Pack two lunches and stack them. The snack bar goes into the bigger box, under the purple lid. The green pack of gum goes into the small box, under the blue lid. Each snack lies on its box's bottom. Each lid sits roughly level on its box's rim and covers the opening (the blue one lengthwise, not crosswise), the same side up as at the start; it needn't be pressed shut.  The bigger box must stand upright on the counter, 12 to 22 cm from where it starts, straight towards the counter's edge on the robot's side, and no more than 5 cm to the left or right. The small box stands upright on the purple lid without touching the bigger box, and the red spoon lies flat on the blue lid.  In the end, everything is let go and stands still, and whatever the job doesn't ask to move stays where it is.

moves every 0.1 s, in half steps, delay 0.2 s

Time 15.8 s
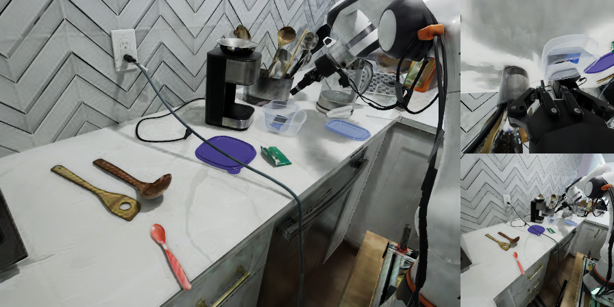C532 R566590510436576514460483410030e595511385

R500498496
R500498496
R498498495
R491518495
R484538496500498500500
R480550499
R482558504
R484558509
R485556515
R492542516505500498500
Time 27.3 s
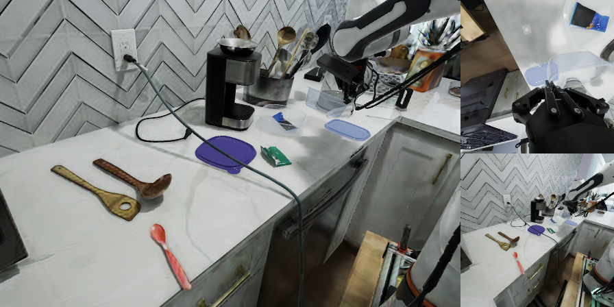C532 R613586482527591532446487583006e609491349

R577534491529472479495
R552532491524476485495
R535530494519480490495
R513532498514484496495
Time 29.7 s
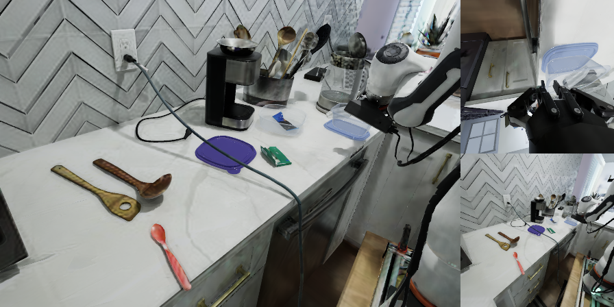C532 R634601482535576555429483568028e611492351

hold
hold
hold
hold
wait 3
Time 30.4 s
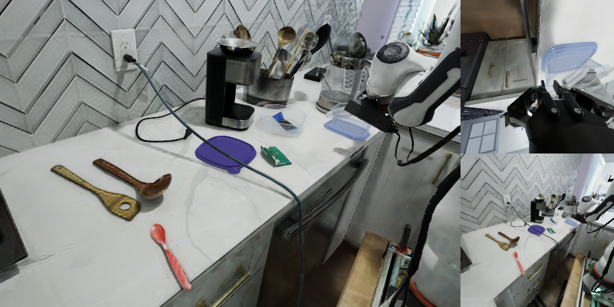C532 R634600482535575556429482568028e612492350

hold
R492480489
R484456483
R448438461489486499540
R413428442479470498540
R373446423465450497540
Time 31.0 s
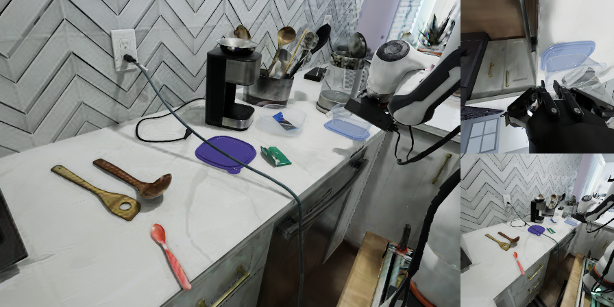C532 R631595481534576556427484566036e615491345

R352468412456436497540
R341488404451428499533
R337500402449424498524
R333510404449422498515
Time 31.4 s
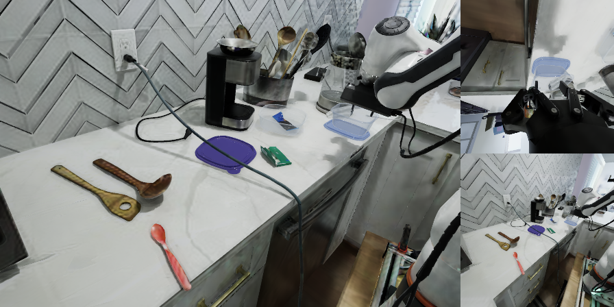C532 R610590471520585548410496544072e623491335

R332516406449422498506
R334526407451426499500
R336530413454430498500
R341536420458434498500
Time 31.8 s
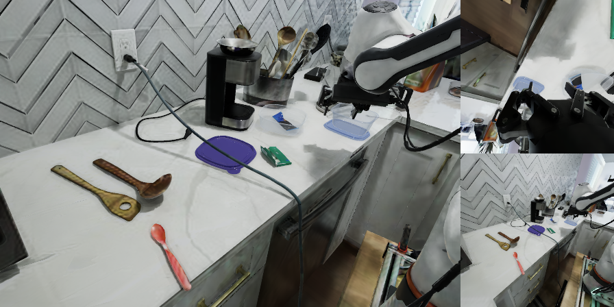C532 R584593456506595530400504507083e628492334

R343540425459436496500
R356542435462442495500
R365542444464448495500
R392534465472458494500
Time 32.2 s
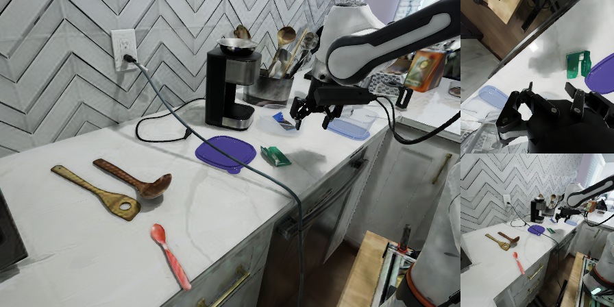C532 R563598442499599514403502478083e625492339

R416526480478468495500
R451514499487480495500
R475506509492490498500
R491498513494496499500
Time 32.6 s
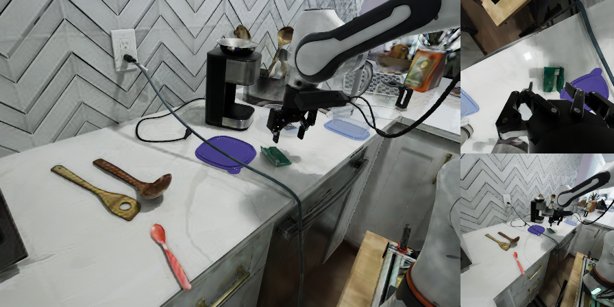C532 R548604435500600502408501460083e617491345

R493496512
R493494510
R491496509
R491498509
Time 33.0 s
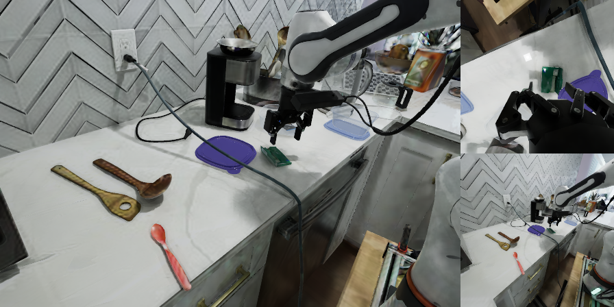C532 R548604436500600501409500458083e613491346

R494500508
R497502505
hold
hold
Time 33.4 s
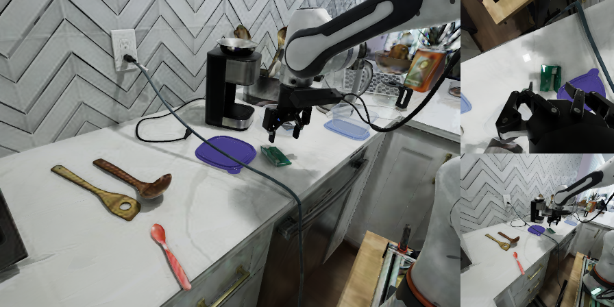C532 R547603437500600500409500458083e612491346

hold
hold
hold
hold
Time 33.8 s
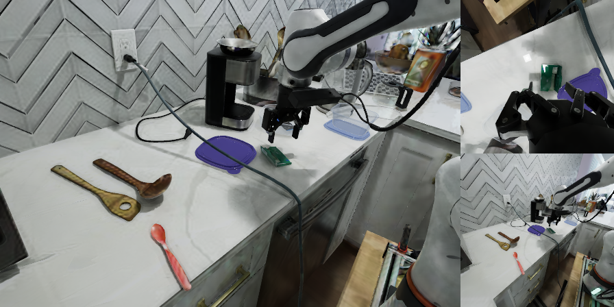C532 R547604437500600499409500458083e610491347

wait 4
R490514497
R483530498
R481542497
R481554501
R486560509
R491560513
R495558513507502499500
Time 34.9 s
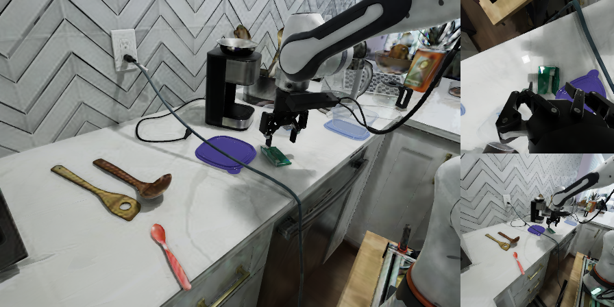C532 R545608435500600497409499458083e608491348

R495554513507502499500
R496540512
R496528512
R496518512
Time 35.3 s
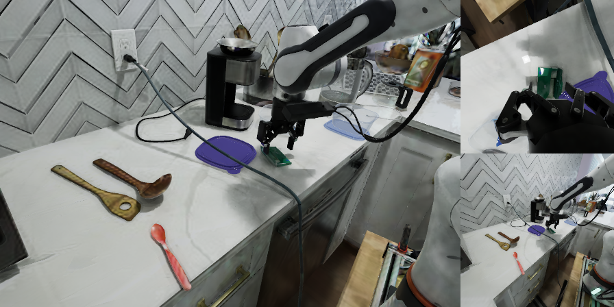C532 R545614435501600498409500459083e604491349

R496514512
R496514512504500502460
R495512509504500502460
R498512508504500502460
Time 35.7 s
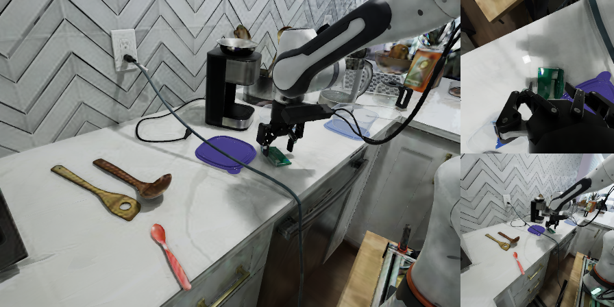C532 R544615436501600499409500459074e602492349

R497510505502500501460
R498508504502500501460
R499508502502500501460
R502512496501498498460
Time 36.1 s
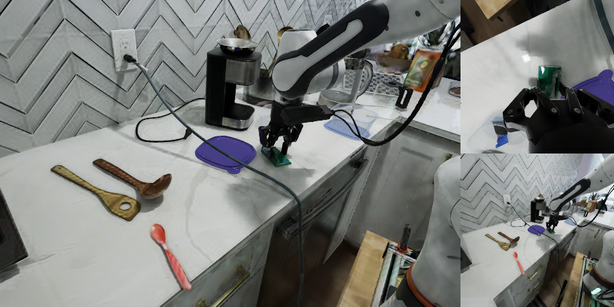C532 R544615437500600500409500459041e602492349

R506514497501500498469
R509514496499500497478
R511516497499500497488
R513514498
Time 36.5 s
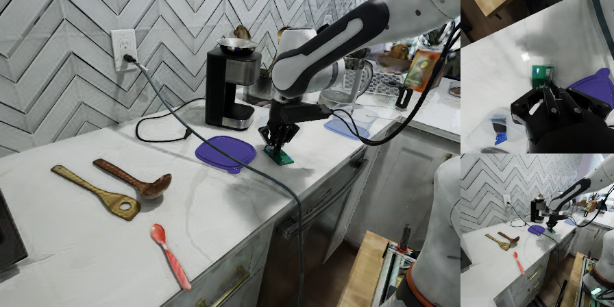C532 R542614437499600500409499458003e602492349

R513512498
R513512498
R513512498
R513512498
R513512498
R513512498
R511506497500500496540
R511498497500500496540
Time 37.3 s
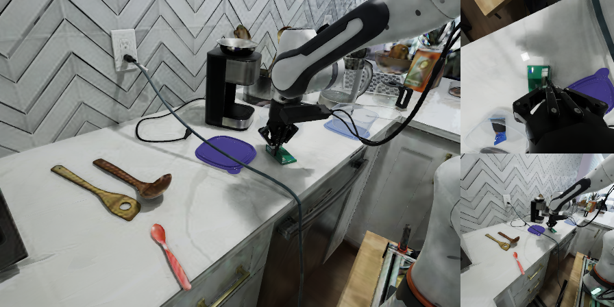C532 R542614437499600500409499458002e602492349

R510492498500500496540
R513484500500500496540
R519478503500500496540
R523472508500500496540
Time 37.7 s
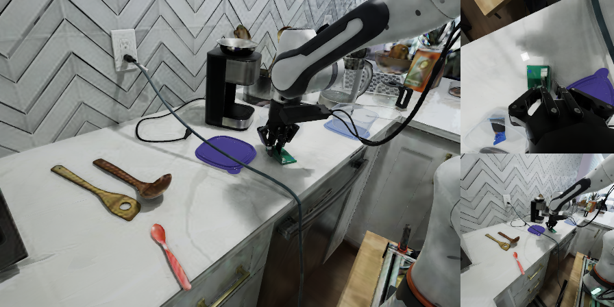C532 R542615437499600500409499458037e602492349

R528466511499498497540
R530462512499498497531
R533458511499496497522
R533454511499496497513
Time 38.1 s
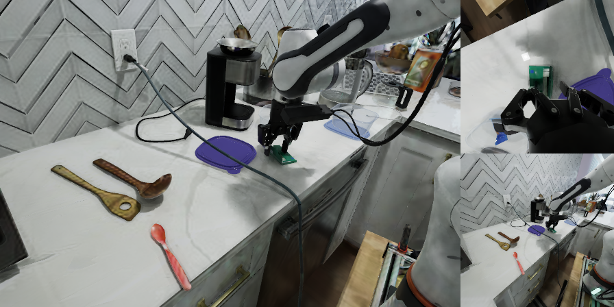C532 R545614438499600501409499458073e603492349

R526458507
R518460505
R514466503
R512468502
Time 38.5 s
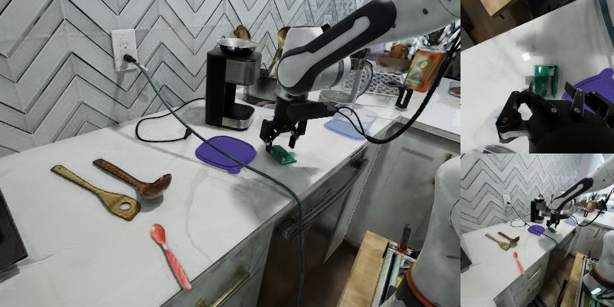C532 R547613439498600501410499457082e605491349

R512470502
R512470502
R508472502
R504480500
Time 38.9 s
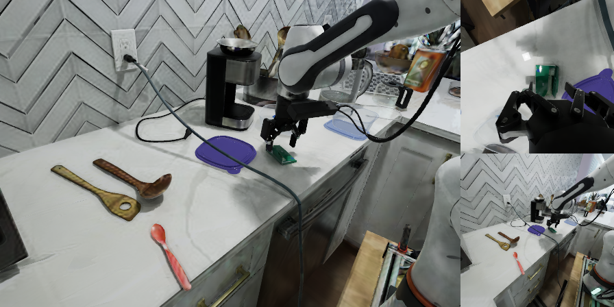C532 R548611439499600500410500456082e606491349

R501490498
hold
R497504496
R498506499
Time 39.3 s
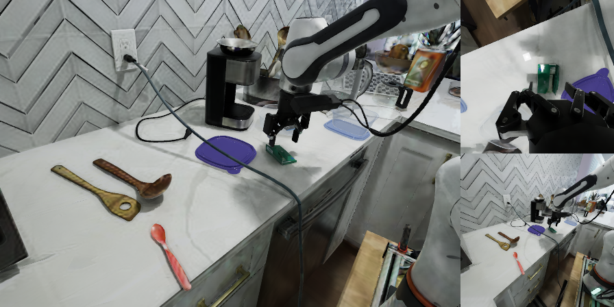C532 R548608440499600500410499456082e608491348

R498506499
R500506500
R502506501
R502506501
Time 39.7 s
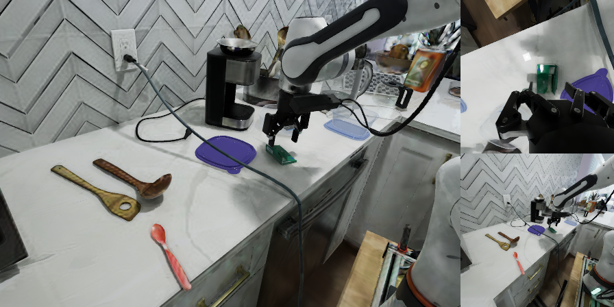C532 R548608439500600500410500456082e608491348

R502506501
R500504500
hold
hold
